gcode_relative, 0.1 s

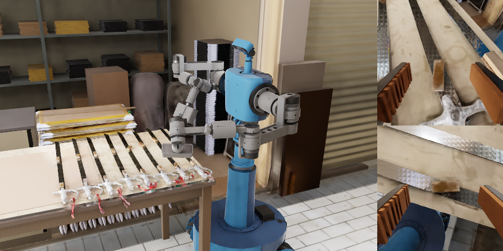R 355 -116 84, 46 12 -88, 31 -95 3, 55. L 459 179 78, -23 -77 -60, -95 32 -4, 48. Camera 950 1673 806, -32 -88 -34, -94 35 0

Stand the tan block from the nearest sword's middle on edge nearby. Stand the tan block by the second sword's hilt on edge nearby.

T1 G91 G1 X0.1 Y0.1 Z-2.1 A0.0 B0.0 C0.0 S53.5
T2 G91 G1 X0.4 Y-1.0 Z-1.6 A0.4 B0.3 C0.2 S40.0
